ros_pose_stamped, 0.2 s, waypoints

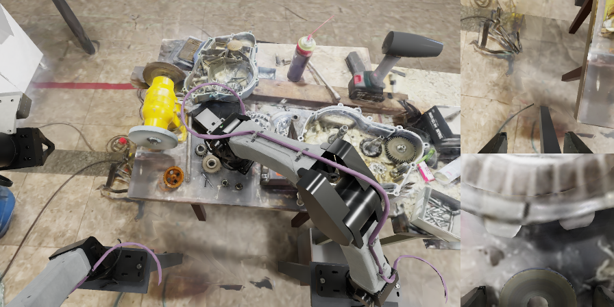R 307 -1 14, 19 -12 -97, -50 -86 0, 57. L 216 394 251, 40 6 -91, 17 -99 0, 30. Camera 51 3 723, 35 2 -93, 7 -100 0
right_pose: {position: {x: 0.3075, y: -0.0007, z: 0.0141}, orientation: {x: 0.959, y: -0.260, z: 0.109, w: 0.031}}
right_gripper: {position: 0.0569}
left_pose: {position: {x: 0.2163, y: 0.3942, z: 0.2508}, orientation: {x: -0.975, y: -0.082, z: -0.207, w: 0.015}}
left_gripper: {position: 0.0302}

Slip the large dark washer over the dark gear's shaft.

right_pose: {position: {x: 0.3047, y: 0.0001, z: 0.0120}, orientation: {x: 0.959, y: -0.259, z: 0.105, w: 0.033}}
right_gripper: {position: 0.0570}
left_pose: {position: {x: 0.2163, y: 0.3942, z: 0.2508}, orientation: {x: -0.975, y: -0.082, z: -0.206, w: 0.015}}
left_gripper: {position: 0.0308}
